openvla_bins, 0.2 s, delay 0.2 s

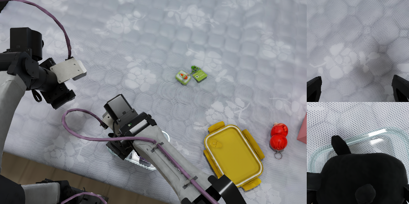R -87 114 742, -25 23 94, 62 -71 34, 73. L -268 -46 699, 9 9 99, 56 82 -13, 78. Camera 806, 0 -38 -92

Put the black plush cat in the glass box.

128 130 132 128 128 128 197 128 128 128 128 128 128 225
